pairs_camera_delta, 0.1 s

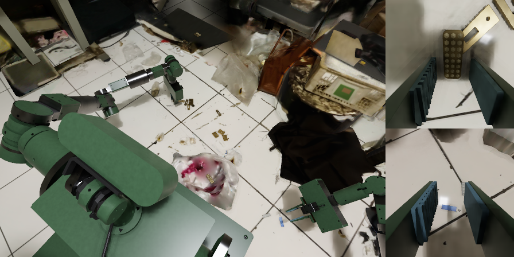R 365 317 787, -56 55 62, -25 -82 51, 28. L -104 -164 1231, 0 52 85, 47 75 -46, 34. Camera 974, 0 -53 -85

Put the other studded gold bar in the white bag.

R: position x=+0 y=+0 z=+0 grip=+1 | L: position x=+0 y=+2 z=+3 rotation rx=+0.1 ry=+0.0 rz=+0.2 grip=-2
